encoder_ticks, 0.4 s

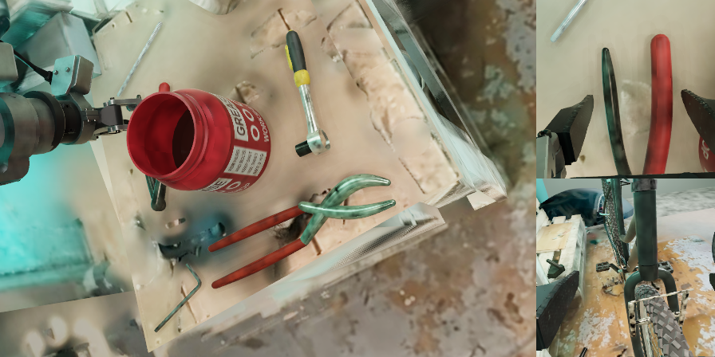R joints -100 62 72 132 41 -32 -25, 423 -333 230, 92 26 -28, 26 -97 -3, 100. L joints 134 59 -22 -52 -149 38 28, 577 530 22, 14 -4 -99, 14 -99 6, 70. Camera 457 -8 689, 5 47 -88, 1 -88 -47
913,2755,2865,3551,2519,1688,1763,100,3568,2720,1803,1452,349,2480,2361,70

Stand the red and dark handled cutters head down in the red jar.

913,2755,2865,3551,2519,1688,1763,100,3586,2721,1799,1462,343,2477,2360,30
